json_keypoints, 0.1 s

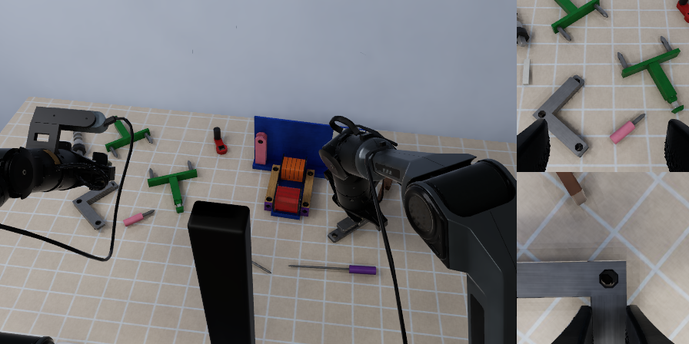R 384 -152 39, 22 -21 -95, -74 -68 -2, 20. L 288 297 203, 71 1 -70, 2 -100 0, 63. Camera -191 -49 766, 67 10 -74, 15 -99 0
{"right": {"points": [358.1, -127.1, 153.0, 399.1, -139.0, 39.1, 369.7, -166.0, 38.3]}, "left": {"points": [202.5, 296.1, 286.8, 288.8, 255.9, 202.8, 287.5, 339.0, 202.8]}}

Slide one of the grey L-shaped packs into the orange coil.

{"right": {"points": [359.1, -126.5, 159.8, 396.4, -142.1, 45.9, 376.1, -160.7, 45.2]}, "left": {"points": [202.4, 296.1, 286.8, 288.6, 255.6, 202.7, 287.4, 339.2, 202.8]}}
